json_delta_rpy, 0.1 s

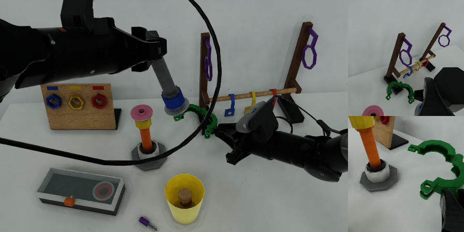R 448 -60 80, 63 72 -31, 75 -66 -3, 10. L 387 74 345, 70 -59 -40, -53 -80 28, 33. Camera 10 33 579, 70 2 -71, -1 -100 -4

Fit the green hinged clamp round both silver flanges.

{"right": {"position": {"x": 7.5, "y": 13.4, "z": 7.9}, "rotation": {"roll": 0.9, "pitch": -0.9, "yaw": 1.7}, "grip": 0.00}, "left": {"position": {"x": 10.8, "y": 8.1, "z": -8.9}, "rotation": {"roll": 2.9, "pitch": -1.0, "yaw": -1.6}, "grip": 0.00}}
